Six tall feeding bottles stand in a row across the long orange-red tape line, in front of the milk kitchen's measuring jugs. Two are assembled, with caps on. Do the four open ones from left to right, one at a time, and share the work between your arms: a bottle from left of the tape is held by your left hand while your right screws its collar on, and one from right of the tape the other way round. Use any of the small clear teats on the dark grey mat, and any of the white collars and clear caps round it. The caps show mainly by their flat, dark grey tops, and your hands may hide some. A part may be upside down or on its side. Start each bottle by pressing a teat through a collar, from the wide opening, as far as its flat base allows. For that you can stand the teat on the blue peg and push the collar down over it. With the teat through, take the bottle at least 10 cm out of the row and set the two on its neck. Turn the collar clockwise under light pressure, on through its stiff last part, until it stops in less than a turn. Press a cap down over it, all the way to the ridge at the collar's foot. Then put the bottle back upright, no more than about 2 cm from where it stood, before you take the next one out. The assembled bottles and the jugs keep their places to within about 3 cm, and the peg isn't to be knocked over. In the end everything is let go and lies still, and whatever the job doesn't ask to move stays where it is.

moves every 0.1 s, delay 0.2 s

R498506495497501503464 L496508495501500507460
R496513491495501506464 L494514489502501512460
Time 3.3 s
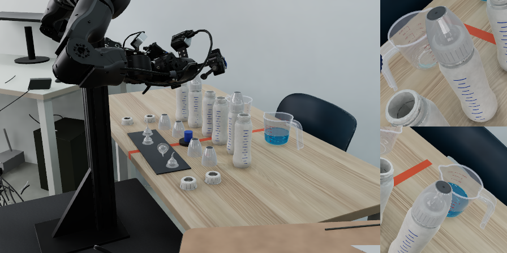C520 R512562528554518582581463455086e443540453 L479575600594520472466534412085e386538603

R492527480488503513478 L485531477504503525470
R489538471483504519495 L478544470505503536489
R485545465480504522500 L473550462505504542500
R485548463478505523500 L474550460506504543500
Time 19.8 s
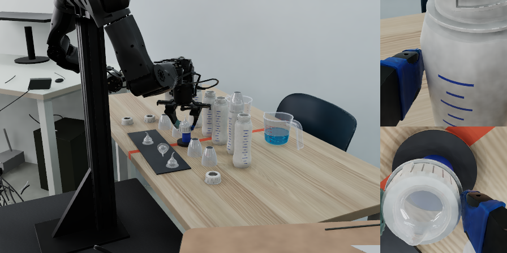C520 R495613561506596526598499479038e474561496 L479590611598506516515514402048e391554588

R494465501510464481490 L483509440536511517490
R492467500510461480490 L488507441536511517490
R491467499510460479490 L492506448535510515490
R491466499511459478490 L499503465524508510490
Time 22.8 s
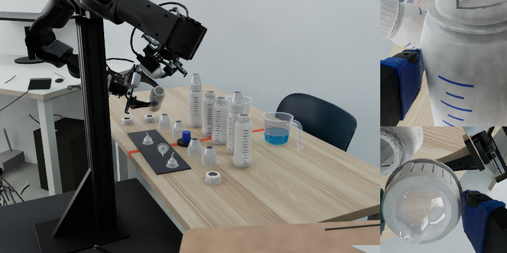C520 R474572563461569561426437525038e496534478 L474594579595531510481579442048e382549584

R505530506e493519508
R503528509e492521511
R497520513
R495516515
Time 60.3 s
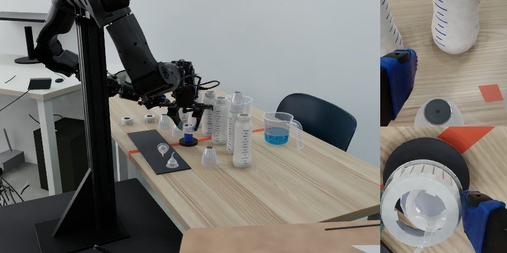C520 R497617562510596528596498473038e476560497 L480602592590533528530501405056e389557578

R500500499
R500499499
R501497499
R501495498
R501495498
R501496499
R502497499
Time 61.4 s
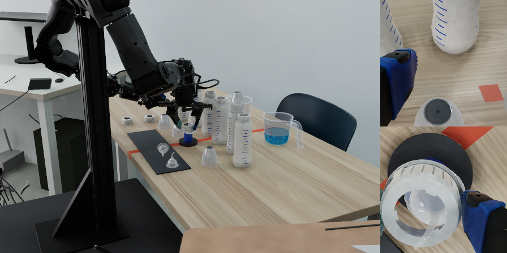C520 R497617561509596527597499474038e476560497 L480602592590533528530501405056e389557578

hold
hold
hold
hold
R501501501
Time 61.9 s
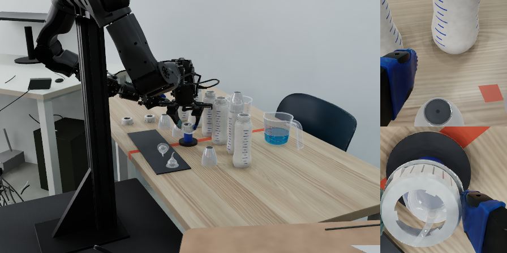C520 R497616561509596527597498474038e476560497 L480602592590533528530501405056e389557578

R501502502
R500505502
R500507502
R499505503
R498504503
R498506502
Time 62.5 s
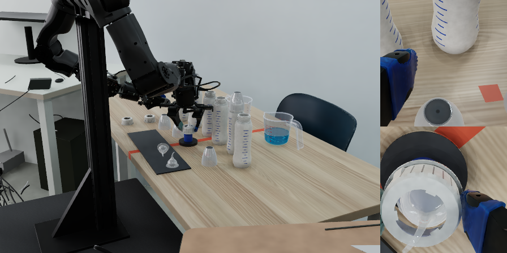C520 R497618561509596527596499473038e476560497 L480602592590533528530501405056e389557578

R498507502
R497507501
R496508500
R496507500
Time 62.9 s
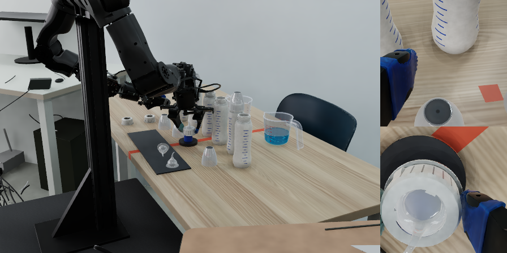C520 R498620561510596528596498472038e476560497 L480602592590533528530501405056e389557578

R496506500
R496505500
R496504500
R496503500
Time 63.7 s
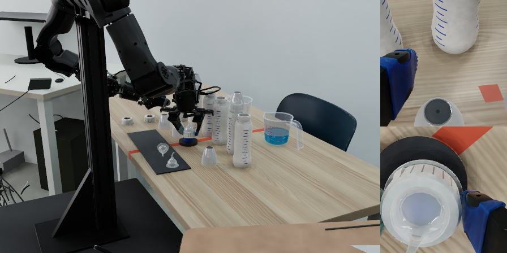C520 R498621561510595528596498473038e476560498 L480602592590533528530501405056e389557578

R496503499
R496503499
R497501499
R497499499
R498494501
R500490502
R502482503
R504476503
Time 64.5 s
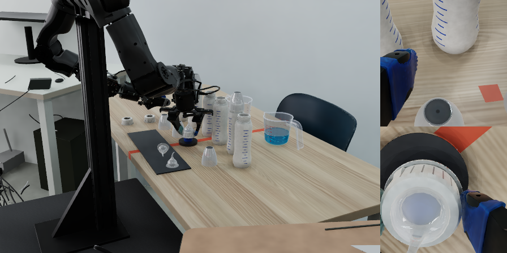C520 R497621561509596526596498473038e476560497 L480602592590533528530501405056e389557578

R511474492503499498490 L506500494501500498500
R517475478503498497490 L511499488501500496500
R523483456501495495490 L524498475502499492500
R525489443501492494490 L535496463503498488500
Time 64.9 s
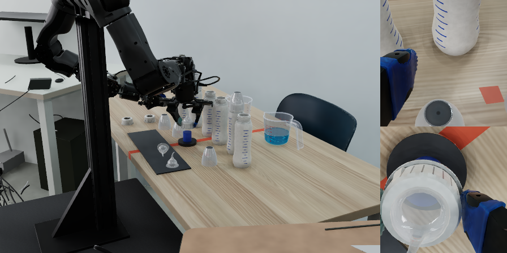C520 R499612558509595529597498476038e477558491 L481602591591531529530501405056e391558576

R519488446502484491490 L539496463501498488500
R512484457503477487490 L538495471501498489500
R500477472506467482490 L529495483501499492500
R493473480507460479490 L521496490500500495500
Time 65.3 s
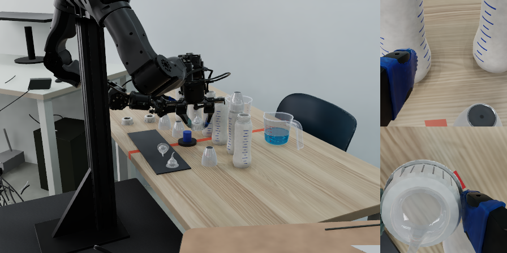C520 R506605540513591538598483505038e479548472 L494602578593516533533501406056e401563569

R487472484506458480490 L511496497
R487474484505460481490 L505497498e504501506
R488474485506460481490 L502498499e502500508
R487475484506460480490 L502498500
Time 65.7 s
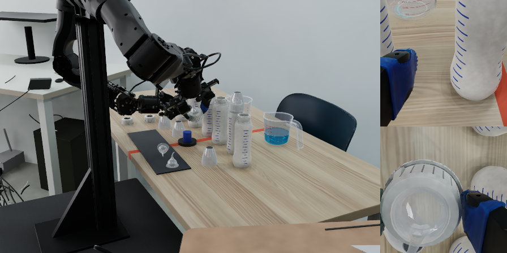C520 R502594535511582557570453554038e479535459 L498601576594513533533499406056e406565567

R488475484506461480490 L501498503
R489474486506461481490
R491473488507462480490
R491473489507462479490
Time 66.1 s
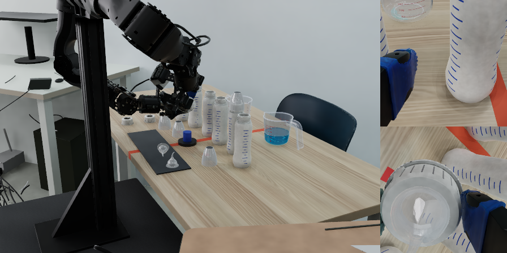C520 R496585531497575566523436573038e479523453 L498601576594513533533499406056e406565568

R485477504506467483490
R482479520505472485490
R476482542506481490490
R474486555505489494490
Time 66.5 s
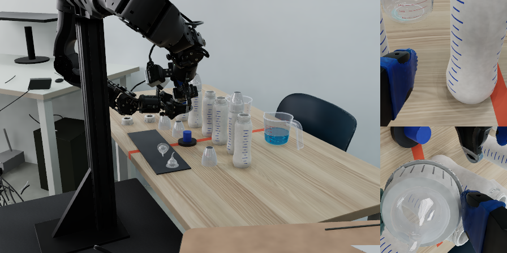C520 R490577531482573566471432567038e479520453 L498601576594513533533500406056e406565568

R477488548506492497490
R482489536506494498490
R492494517502497499490 Le501500506
R496495508 Le501500505
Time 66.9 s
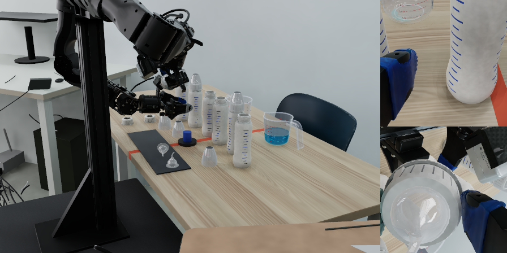C520 R482574548479571567460431561038e483531459 L498601576594513533533500406056e406565568

R500497503
R500498502
R500498501
R500498501
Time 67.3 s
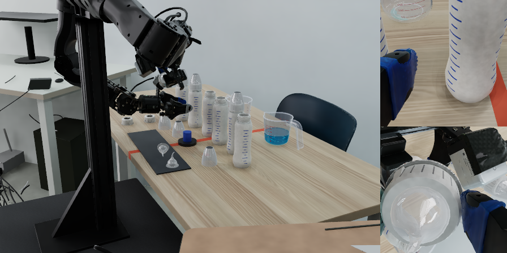C520 R481574549479571567460431560038e484533461 L498601576594513532533500405056e407565569

hold
hold
hold
hold
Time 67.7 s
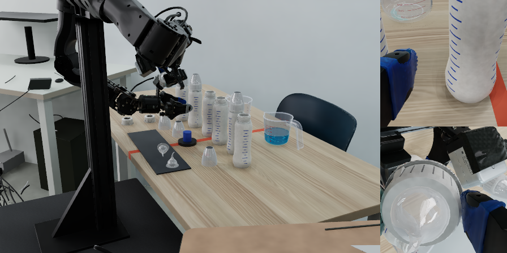C520 R482574549479571567460431560038e484533461 L498601576594512533533500406056e408565569

L505502500
L509503500501500498500
L520503501501500496500
L529503500501500495500
L533500503500500495500
L533498506500500497500
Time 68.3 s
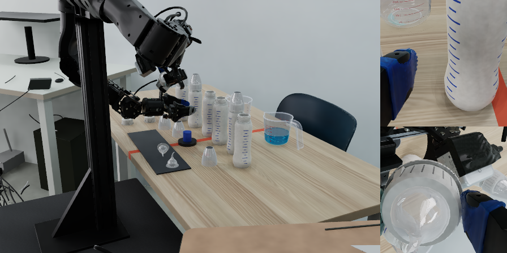C520 R482574549479571567460431560038e484533461 L505604577594508532532501405056e415566569

L528497507
L524496506
L517497504e519497506
L511497502e514497507
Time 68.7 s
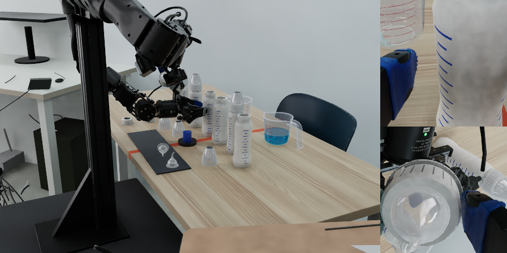C520 R481574549479571567460431560038e484533461 L514604580594507533533501405056e425565569

L506498499
L502499501
hold
hold
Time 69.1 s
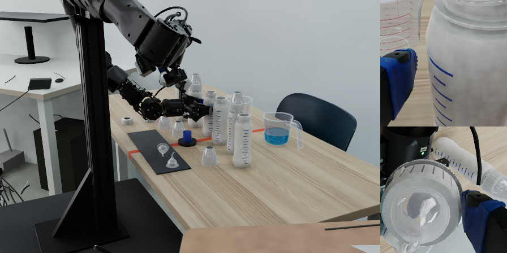C520 R481574549479571567460431560038e484533461 L517603580594506532532500405056e428565570

hold
L500501500500500500473
L500501500500500500473
L500501499500500500482
L500500499499500500482
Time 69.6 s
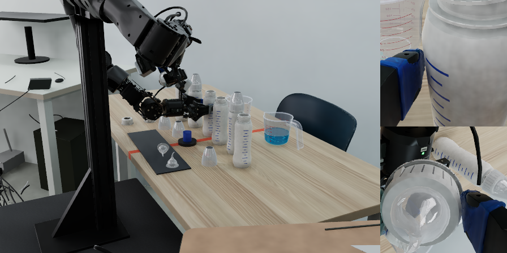C520 R481574549479571567460431560038e484533461 L516603580594505533533500405047e429565570

L500501500499500500482
hold
hold
hold
hold
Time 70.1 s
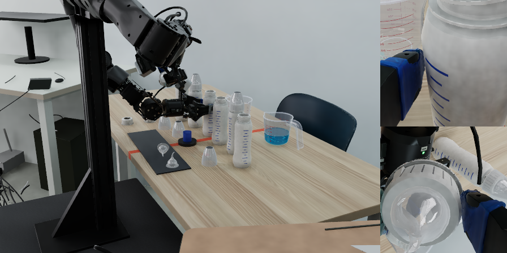C520 R481574549479571567460431560038e484533461 L516603580594505533533500406047e428565570

L499496500
L497491499
L488482495
L478479493
R499499505501495498490 L464476495
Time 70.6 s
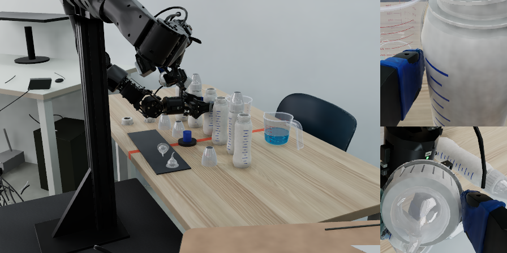C520 R481574549479571567460431560038e485534462 L515597580594505534534499406047e421565572

R498498510502491495490 L454475500502501501490
R496496522505481491490 L451478514503501502490
R494495530506473487490 L452482527503502503490
R495495534506473487490 L452482537507503505490
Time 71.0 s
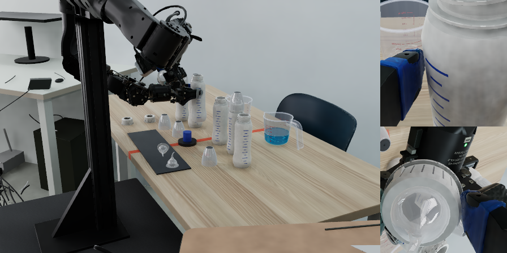C520 R479573553473571565446433551038e488535466 L502587580595504532532499405047e407563578

R494496534506475488490e525499541 L452482542510503506490e452467530
R496498525504484492490e519494529 L455490532518508510490e458463528
R499500515502491495490 L457499521525510514490
R501500508501497498490 L458505512532514517490
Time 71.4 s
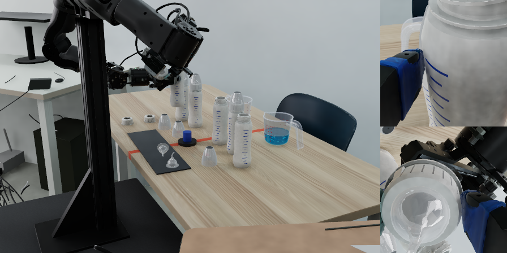C520 R476572565463571560423441523038e495537478 L483580596596507528526519405047e389550591

R501500503 L458506509537517519490
L463508507536516519490
L469509502533515517490e490466515
L490514486523512513490e493497495
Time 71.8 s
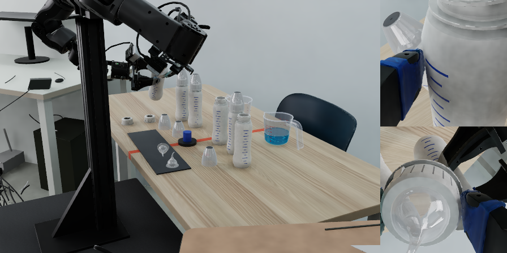C520 R476571567463571560422441521038e497537481 L469582599597521515497565424047e382538599

Re503495500 L506521472515507509490
Re503494500 L523520462507504503490
R502501500 L534516462502501499490
L532510472501499497490
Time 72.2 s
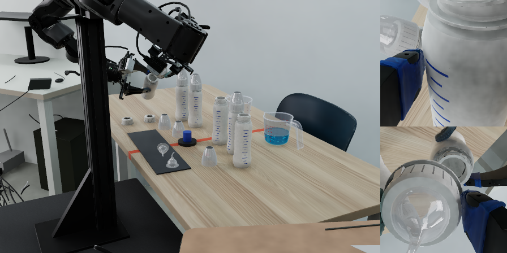C520 R476572567463571559421442521038e497536482 L471591589594532510480577440047e383541597

L525505478500500496490e512527476
L514501489e506514485
L506499496
L503496500
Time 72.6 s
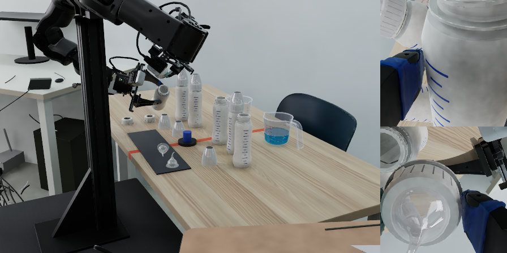C520 R476572567463571559422442521038e497536482 L478595581594531509480577439047e386550590

L502497501
L501498501
L501498501
L501498500
L501498500
hold
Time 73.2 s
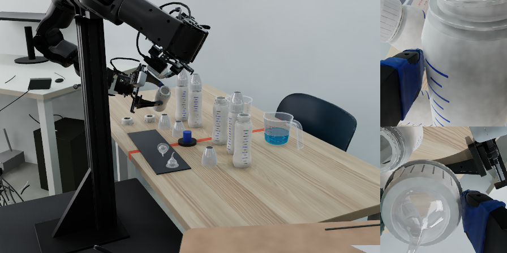C520 R477572567463571559422442521038e497536482 L478595581595531510481578440047e386550589

hold
R502504500
R503508499
R507520499
R510530499
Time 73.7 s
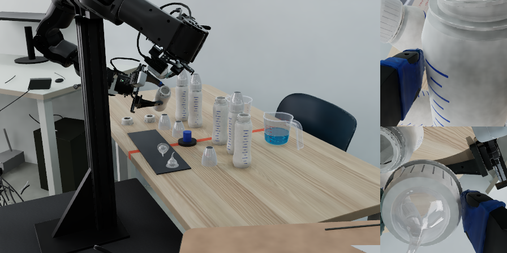C520 R478573567463571560421442520038e497536482 L478595581595531510481578440047e386550589

R507531502
R501526507
R496519512
R493515514
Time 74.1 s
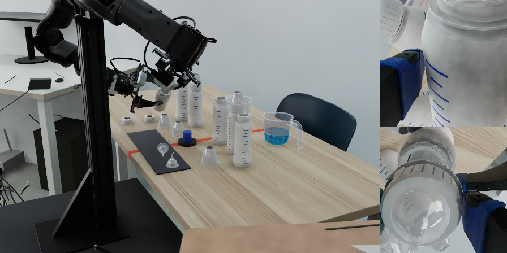C520 R482583568464571560421442522038e496538483 L478595581595531510481578440047e386550589

R492510514
R493509513
R495506509
R495504505
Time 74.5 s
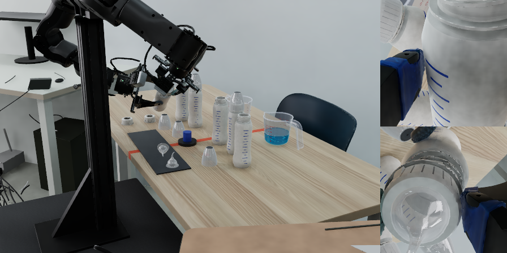C520 R481588573463571560422442522038e496541488 L478595582594531510481578440047e386550589

R495502503499506508490 L501498497
R495502502497512517490 L501498497
R495502502493520529490 L501498497
R495501502490526537490 L501498497
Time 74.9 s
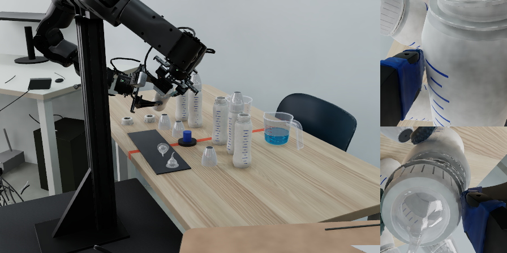C520 R480589573459567562436431533038e494544488 L478595583594531512481578441047e386550589

R497501503490529540490 L501499497
R499501504491529539490 L500499497
R500502504490530539490 L500500497
R500502504489530539490 L500500497
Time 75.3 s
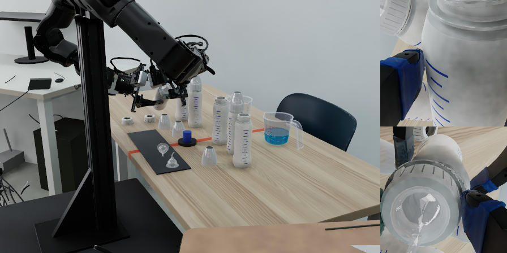C520 R479588574451550571500418558038e489549486 L478594583595530512482578441047e386550589

R499503502489529539490 L500500498
R499503501489529539490 L499502503
R499503501490527537490 L499502503
R499503501491525534490 L499502503
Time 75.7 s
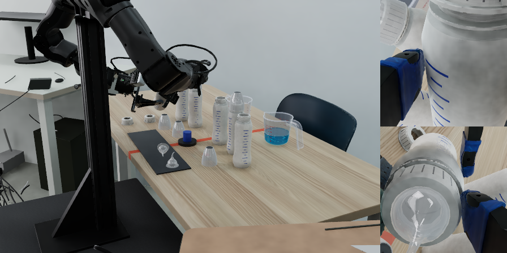C520 R479588575457538582559442557038e481554484 L478594582595530510482578441047e386550589

R499503501492523530490 L499502502
R499503500492521527490e482505493 L499502502
R499502500493520527490e488502492 L499501502
R499503499493518525490
